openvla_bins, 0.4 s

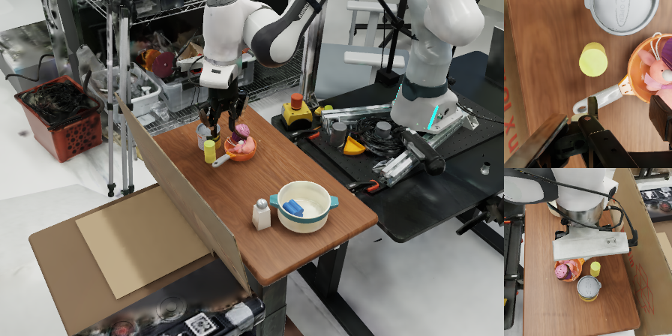R -76 -99 1240, -4 76 65, 85 -32 43, 49. Camera 854, 1 -75 -66

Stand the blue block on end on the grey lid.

158 155 103 139 118 139 142
